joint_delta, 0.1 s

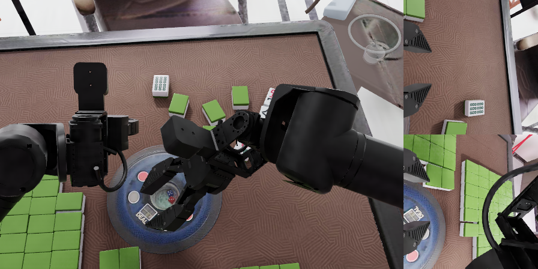R joints -62 -32 72 -101 -42 42 47, 390 104 86, -20 69 -69, 98 16 -13, 63. L joints -47 41 -44 -102 106 50 75, 568 182 85, 59 10 -80, 0 -99 -12, 49. Camera 161 28 752, 49 -3 -87, -7 -100 0

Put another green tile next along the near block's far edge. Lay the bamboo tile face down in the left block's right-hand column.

R489494510543527453544500 L464453482571461507458499
